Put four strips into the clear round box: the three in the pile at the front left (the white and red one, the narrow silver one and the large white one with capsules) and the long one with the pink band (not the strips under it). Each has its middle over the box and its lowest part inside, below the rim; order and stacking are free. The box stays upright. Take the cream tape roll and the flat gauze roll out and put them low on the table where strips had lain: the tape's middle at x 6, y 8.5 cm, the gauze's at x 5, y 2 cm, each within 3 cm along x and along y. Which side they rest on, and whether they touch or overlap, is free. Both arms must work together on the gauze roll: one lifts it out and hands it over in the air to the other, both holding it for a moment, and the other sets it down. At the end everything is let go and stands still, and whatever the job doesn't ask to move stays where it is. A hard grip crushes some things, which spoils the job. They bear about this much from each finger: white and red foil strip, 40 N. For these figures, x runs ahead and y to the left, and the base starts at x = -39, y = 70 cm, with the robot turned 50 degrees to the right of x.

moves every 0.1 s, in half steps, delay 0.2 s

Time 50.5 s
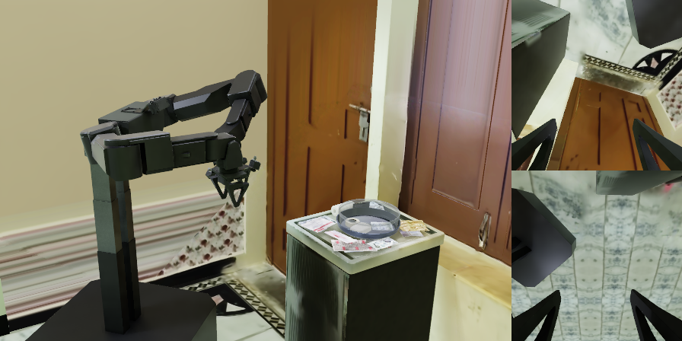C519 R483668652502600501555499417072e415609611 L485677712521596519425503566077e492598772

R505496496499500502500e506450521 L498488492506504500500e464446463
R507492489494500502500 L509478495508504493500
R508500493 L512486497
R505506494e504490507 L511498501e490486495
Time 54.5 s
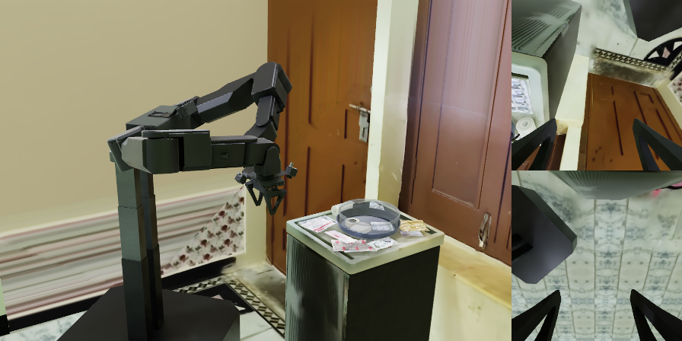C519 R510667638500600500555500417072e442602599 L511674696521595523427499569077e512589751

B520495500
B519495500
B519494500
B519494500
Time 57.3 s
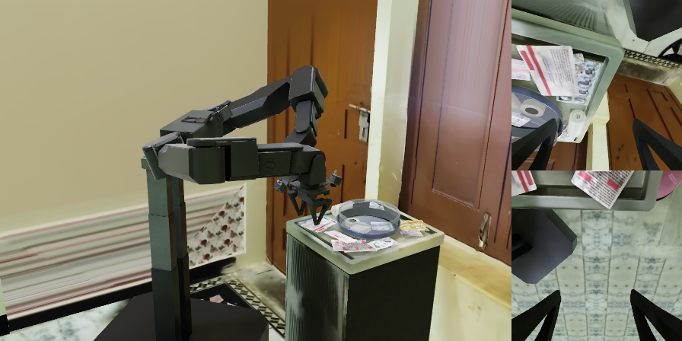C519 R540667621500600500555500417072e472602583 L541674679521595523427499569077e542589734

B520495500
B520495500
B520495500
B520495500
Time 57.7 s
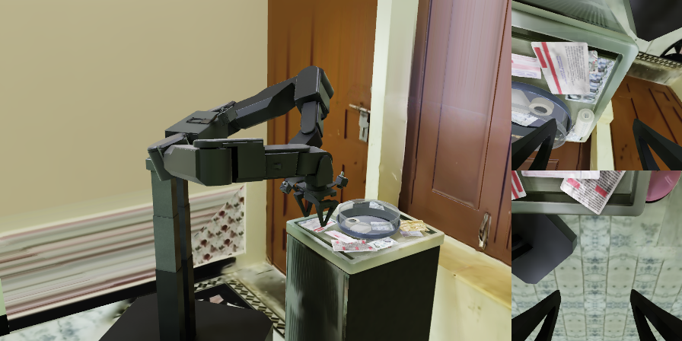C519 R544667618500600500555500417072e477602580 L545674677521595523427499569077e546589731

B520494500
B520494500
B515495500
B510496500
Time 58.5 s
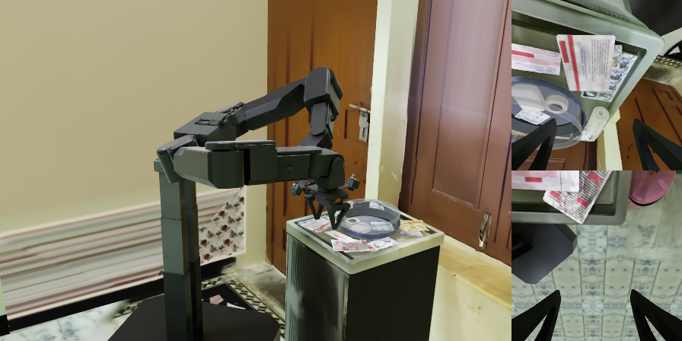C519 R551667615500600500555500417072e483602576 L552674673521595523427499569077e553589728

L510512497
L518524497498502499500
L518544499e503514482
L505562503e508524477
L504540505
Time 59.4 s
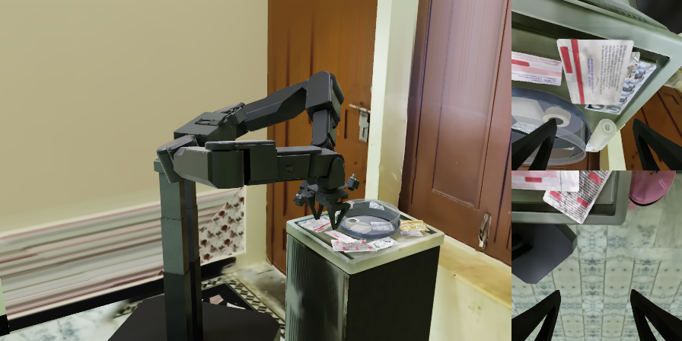C519 R551667615500600500555500417072e483602576 L555683673522595521427502569077e554593725

L498528499
L494526500
L496524499
L496522499
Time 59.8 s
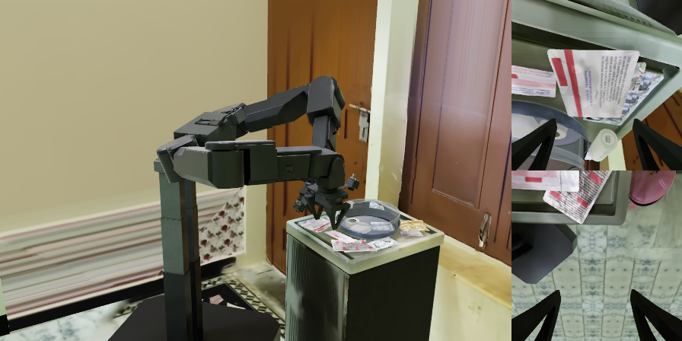C519 R551667615500600500555500417072e483602576 L555688673522595521428501569077e556596724

L496522499e512526497
L496524499e512528499
L495524497
L496512495
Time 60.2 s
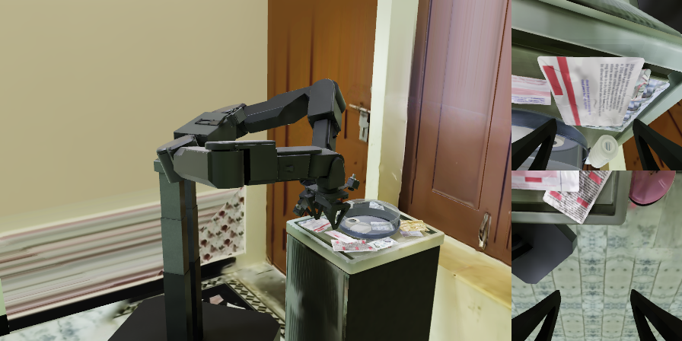C519 R551667615500600500555500417072e483602576 L555691673522595522428500569077e557599723

L498506494
L499504496
L499504496
L499504496
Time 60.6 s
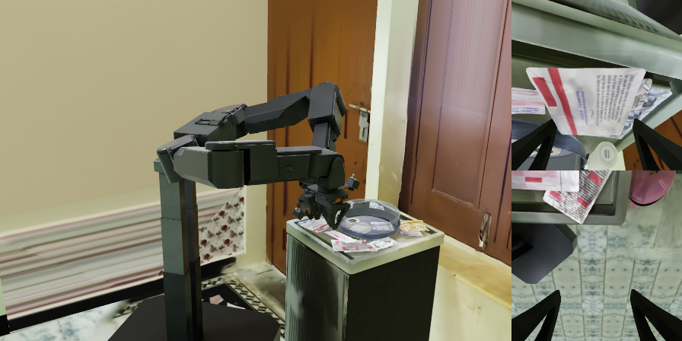C519 R551667615500600500555500417072e483602576 L554693673522595522428500569077e558601723

L499504496
L499502496
hold
hold
hold
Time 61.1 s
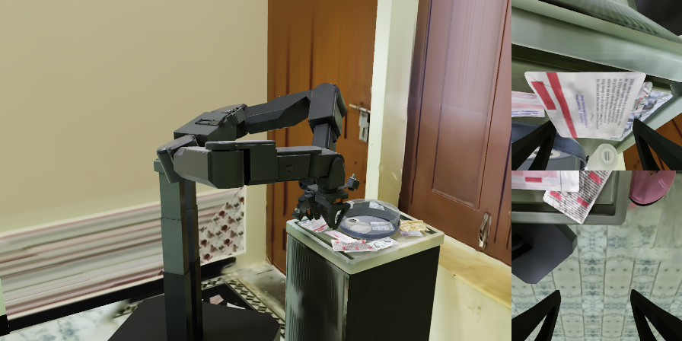C519 R551667615500600500555500417072e483602576 L554694673521595522428500569077e558601723

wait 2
L500500500500500500495
L500500500500500500495
L500500500500500500492
L500500500500500500492
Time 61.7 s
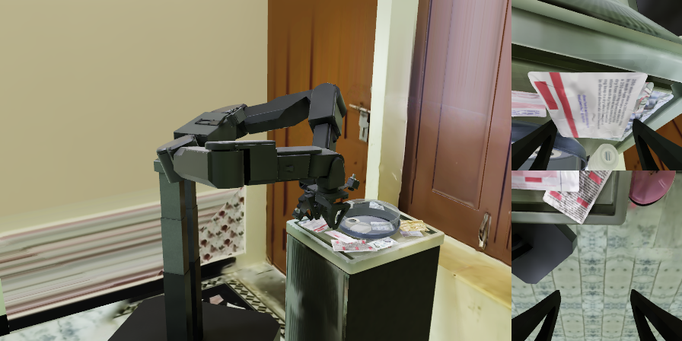C519 R551667615500600500555500417072e483602576 L554694673521595522428500569074e558602723

L500500500500500500492
L500500500500500500492
L500500500500500500493
L500500500500500500495
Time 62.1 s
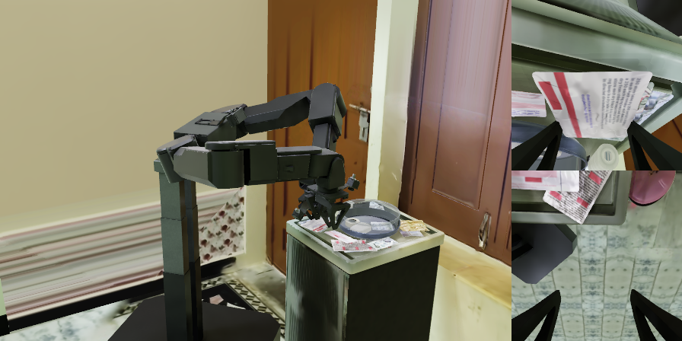C519 R551667615500600500555500417072e483602576 L554694673521595522428500569065e558602723

L500500500500500500495
L500500500500500500506
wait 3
L496484501
L494470500
L494436500500492500500
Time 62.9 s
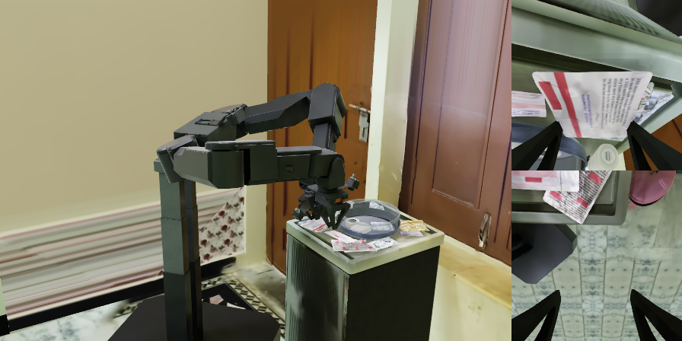C519 R551667615500600500555500417072e483602576 L554694673521595522428500569065e558601723

L500406500497486497500
L512408499493476492500
L512430505494466493500
L514456511496464495500e477452513
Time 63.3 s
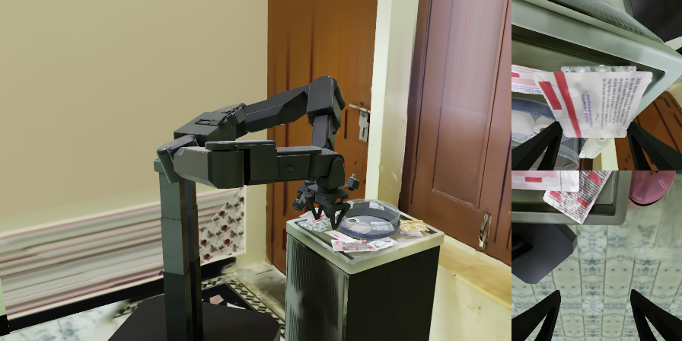C519 R551667615500600500555500417072e483602576 L553683672518596523422500563065e555595724

L519460509494464495500e476456511
L537466514498462492500
L544478514496462495500
L556490515496458495500
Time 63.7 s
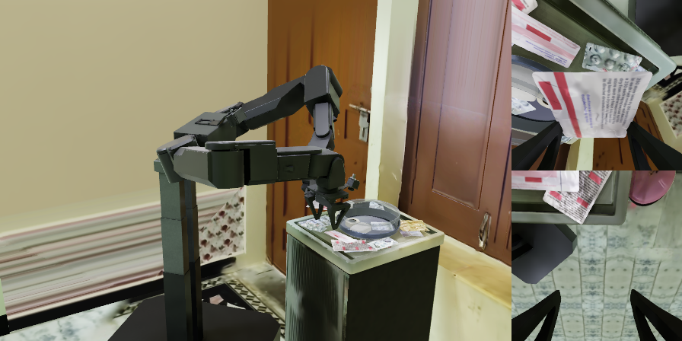C519 R551667615500600500555500417072e483602576 L555675672514596523409504541065e552588727

L563494515496458495500
L565500514496458495500
L563502515494458495500
L561508515495458497500
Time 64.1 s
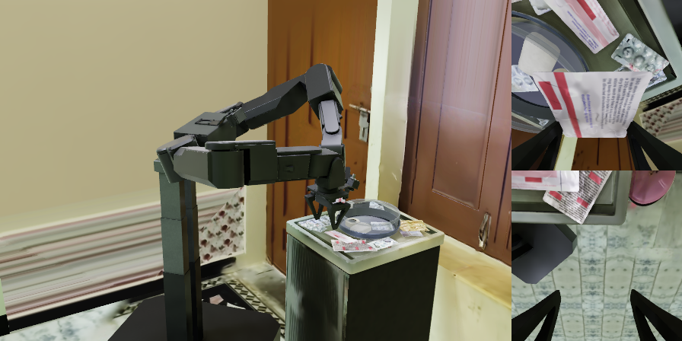C519 R551667615500600500555500417072e483602576 L566673673511597523401508511065e553588730

L561510515496458499500
L563510515496458499500e522532517
L563508515495456497500e525536520
L538506508496474499500
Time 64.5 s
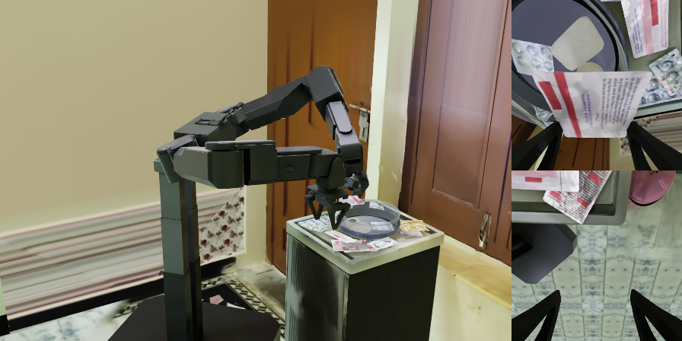C519 R551667615500600500555500417072e483602576 L576674674507597523402510486065e554590731

L530500504496480499500
L532496503495478497500
L535500504496474499500
L522502504498484501500
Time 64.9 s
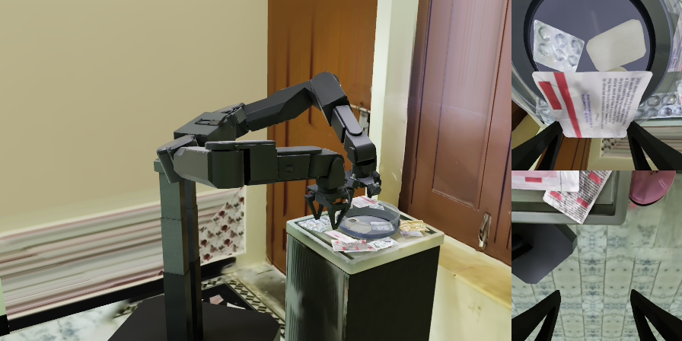C519 R551667615500600500555500417072e483602576 L584676676504598521406511466065e557595733

L518502505498488501500
L518502505498486501500e509514508
L518504505498486501500e509516508
L518504503498488501500
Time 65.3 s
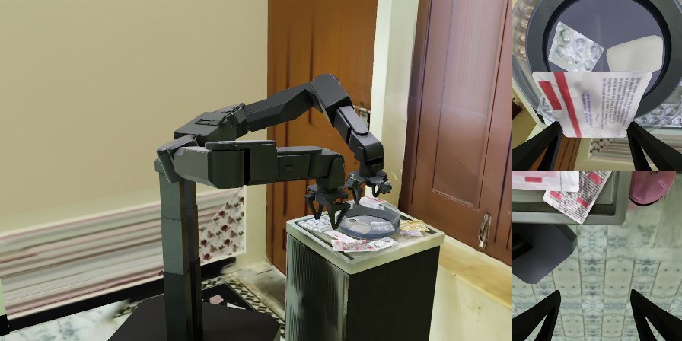C519 R551667615500600500555500417072e483602576 L589676676502598520411511456065e558596733

L519500507499488498500
L518498505498488499500
L514500504498490501500
L507502504498492501500
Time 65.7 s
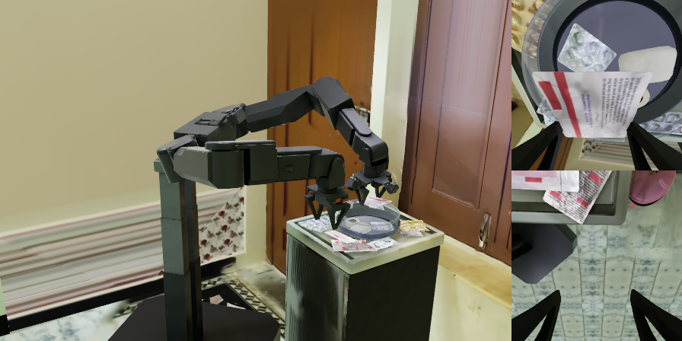C519 R551667615500600500555500417072e483602576 L592676677501598519415511449065e559598733

L503500503
hold
hold
hold
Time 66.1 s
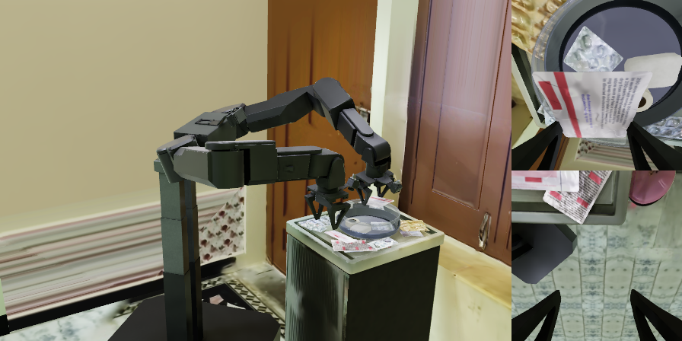C519 R551667615500600500555500417072e483602576 L593676677501598519417511446065e559599733

hold
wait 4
L501522502
L502544501
L502560508
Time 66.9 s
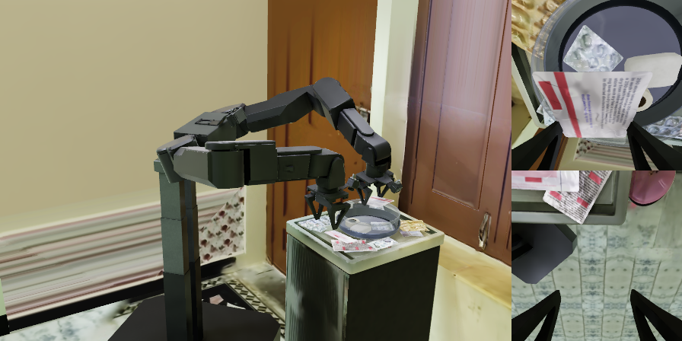C519 R551667615500600500555500417072e483602576 L593677677501598518417511445065e560599733

L503560512
L507536508
L510524505e509526503
L512524505e509526503
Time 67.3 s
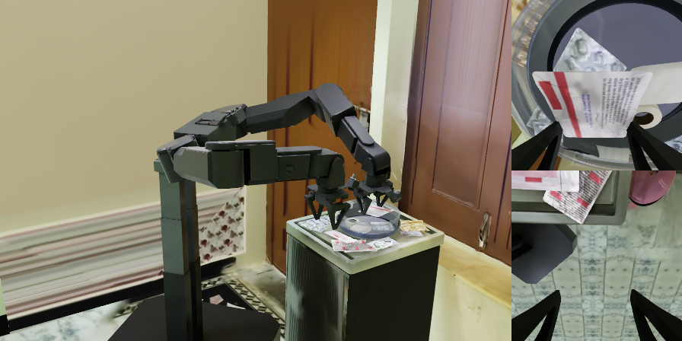C519 R551667615500600500555500417072e483602576 L593685677500598517417510445065e561604733

L505528503
L505520503
L508514500
L506516500
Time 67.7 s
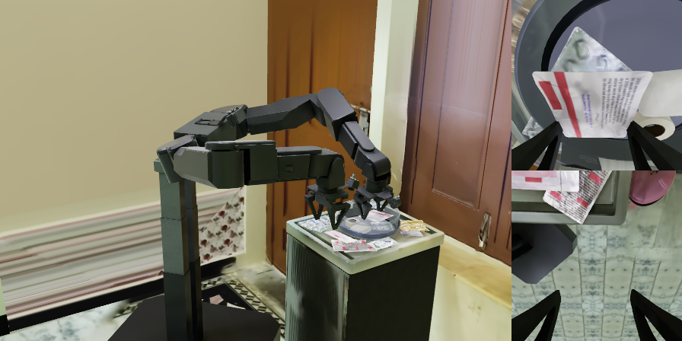C519 R551667615500600500555500417072e483602576 L594690678500598518417510445065e563607733

L504520501
L502520501
L504516501
L504512501
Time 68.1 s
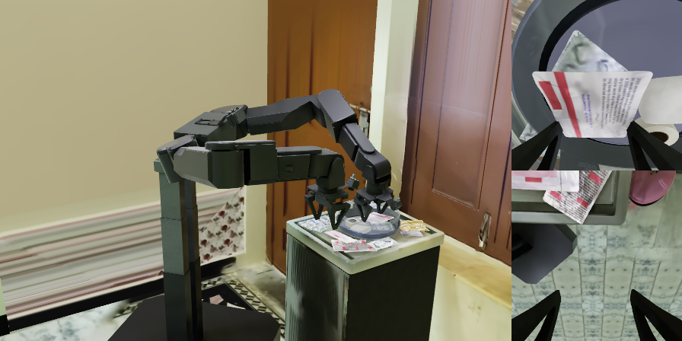C519 R551667615500600500555500417072e483602576 L594691678500598518417510445065e563609733

L504508501
L504506501
L504506501
L502506499
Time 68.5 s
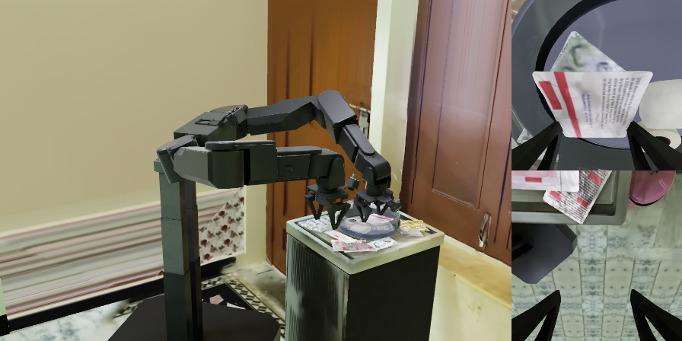C519 R551667615500600500555500417072e483602576 L594692678500598517417510445065e563610733

L502504499
hold
hold
hold
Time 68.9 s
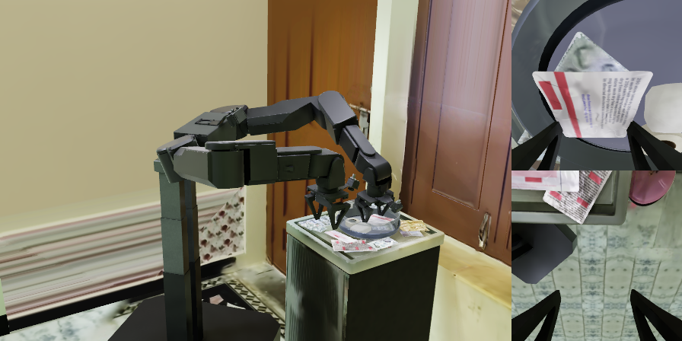C519 R551667615500600500555500417072e483602576 L595693679500598518417510445065e563610733

hold
hold
L500500500500500500514
L500500500500500500508
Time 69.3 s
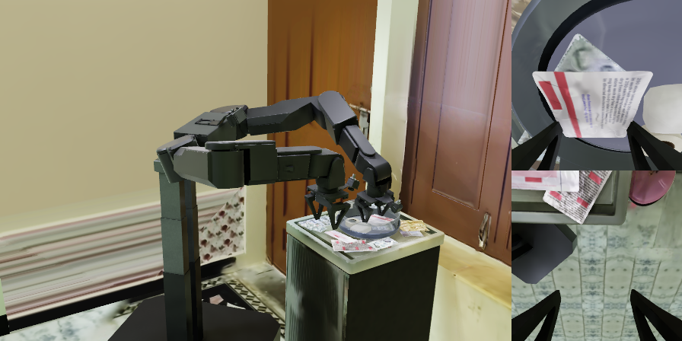C519 R551667615500600500555500417072e483602576 L595693678500598518417510445065e563610733

hold
hold
hold
hold
